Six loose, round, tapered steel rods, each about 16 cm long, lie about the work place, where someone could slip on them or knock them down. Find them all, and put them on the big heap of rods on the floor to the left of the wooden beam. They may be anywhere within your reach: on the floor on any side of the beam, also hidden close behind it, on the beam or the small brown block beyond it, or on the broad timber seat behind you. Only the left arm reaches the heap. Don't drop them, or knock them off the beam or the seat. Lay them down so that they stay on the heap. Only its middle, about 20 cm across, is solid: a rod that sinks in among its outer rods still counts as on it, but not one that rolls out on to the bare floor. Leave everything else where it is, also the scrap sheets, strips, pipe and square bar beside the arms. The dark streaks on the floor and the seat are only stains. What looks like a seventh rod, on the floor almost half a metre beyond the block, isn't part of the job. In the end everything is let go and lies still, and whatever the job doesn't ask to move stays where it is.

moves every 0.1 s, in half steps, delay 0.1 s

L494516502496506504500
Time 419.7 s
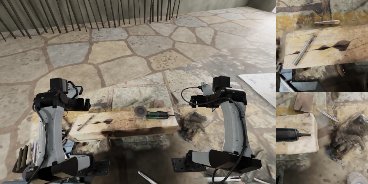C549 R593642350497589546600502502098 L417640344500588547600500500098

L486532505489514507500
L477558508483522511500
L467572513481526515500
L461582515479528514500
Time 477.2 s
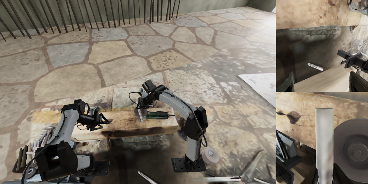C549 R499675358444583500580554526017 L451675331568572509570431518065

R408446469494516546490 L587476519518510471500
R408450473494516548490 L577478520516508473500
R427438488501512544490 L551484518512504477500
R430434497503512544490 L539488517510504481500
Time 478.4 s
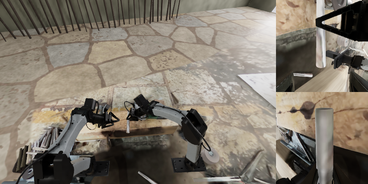C549 R482687346430572497572570500017 L466671333577562512562422504065

R447430510505500535490 L512500503501504490500
R447432508505500535490 L512500503501504490500
R449434508506498533490 L512500501501504490500
R457438509506496531490 L512500501499504490500
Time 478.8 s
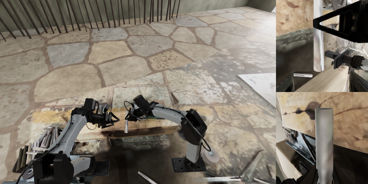C549 R479687346427569497569573497017 L466671333578561513561421504065

R461440511506496529490 L510500501499502492500
R465442513508496527490 L508498503500502494500
R467444511508496525490 L508500503500502494500
R469446512508496525490 L508500501500502494500
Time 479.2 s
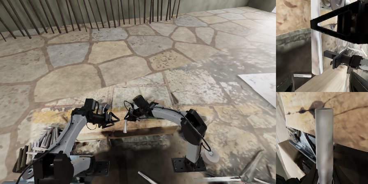C549 R478686346426567497567574496017 L466671333579561513561421504065

R469446512508496523490 L508500501498502494500
R469444512508496523490 L508500501498504494500
R469444512510494523490 L508498501500504494500
R467444511510494523490 L508498501500504496500
R469444512510494523490 L506500500
R469444512508496523490 L506500500
R469444512510496523490 L506498500
R467444511510494523490 L506500500
R469444512510494523490 L506500500
R467444511510494523490 L506500500
R469444514510496523490 L506500500
R469444512508496523490 L506500500
R467444511510494523490 L506500500
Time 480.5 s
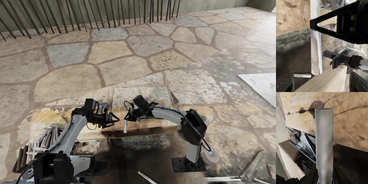C549 R479686346426567497567574496017 L466671333579560513560420504065

R467444511510494523490 L506500500
R469444514510494523490 L504500502
R469444514510496523490
R469444512510496523490
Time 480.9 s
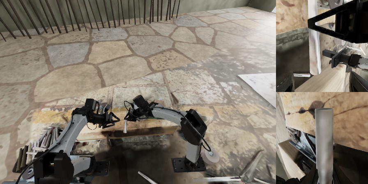C549 R479686346426567497567574496017 L467671333580559511559420504065

R469444512510496523490
R469444512510494523490
R471450510510494523490 L516514503
R475456510510496523490 L530528502
R479460508510496523490 L544544501
R479460508510496525490 L544548505
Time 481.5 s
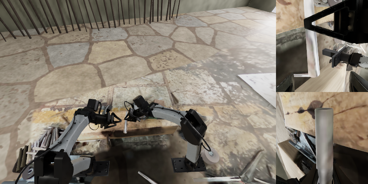C549 R479688345427568497568573495017 L472675332581558508558419502065

R477450512512496525490 L537538515502490500500
R471438516512496527490 L528530522506488502500
R468430520514496529490 L520524526506488502500
R468428520514496527490 L516520523506490504500
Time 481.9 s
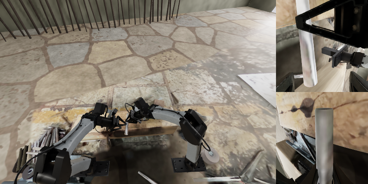C549 R480691344427568496568573495017 L478680331582557506557418503065

R471430518512494527490 L512520521506490504500
R471430516512494527490 L509522519504490506500
R471430516512496527490 L507524515502490506500
R469430516512494527490 L505524516502490506500
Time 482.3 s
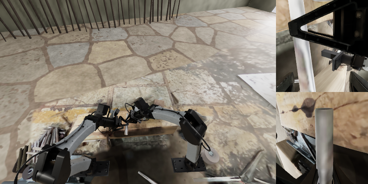C549 R480691344427568496568573495017 L481682332582557508557418502065

R469430516512496525490 L505524514502490506500
R471430518512496525490 L505522514502492506500
R471430516512496525490 L501516514502492506500
R471430518512496525490 L497512514502492506500
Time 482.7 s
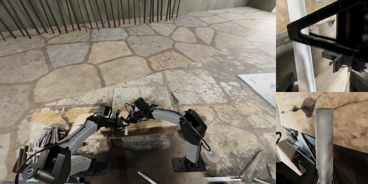C549 R480691344427568496568573495017 L483684332582557508557418502065

R471430518512496525490 L493512512502492506500
R471430518512496525490 L493512512502492506500
R471430518512496525490 L493512510500492506500
R471430518512496525490 L493512510500492506500
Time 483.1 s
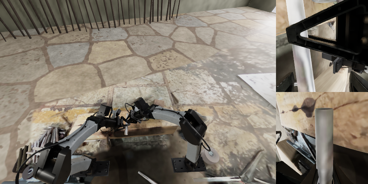C549 R480691344426568496568573495017 L483684333582557509557418501065

R471432518512496525490 L493512508500492506500
R475438516512496523490 L493512508500492506500
R479446514511498517490 L493512508500492506500
R485454513509500513490 L493512508502494506500
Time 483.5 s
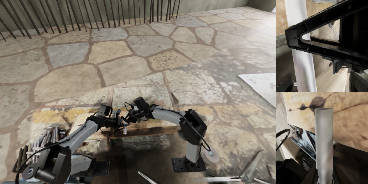C549 R478688344423563495564577498017 L483684333582557509557418502065

R487458511509500511490 L493512510502494506500
R489458511509500511490 L493512508502494506500
R489460511509500511490 L493512508502494506500
R489460511509500511490 L493510508502494504500
R489460511509500511490 L493510508502494504500
R489460511509500511490 L493510508502494506500
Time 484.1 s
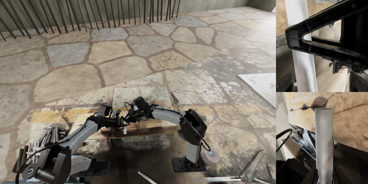C549 R477688344423563495563577498017 L483684333582557509557418502065

R489460511507500511490 L493510508502494506500
R489462509507500511490 L493510510502494506500
R491466507507500509490 L493510510502494506500
R496474506506500506490 L493510510502494506500
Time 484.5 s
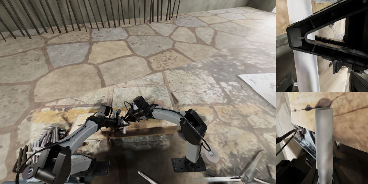C549 R476685345421561496561579499017 L483684333582557509557418502065

R498478506504502504490 L493510508502494506500
R498480506 L493510510502494504500
R498480506 L493508508502494504500
R498480504504500504490 L496508506500494504500
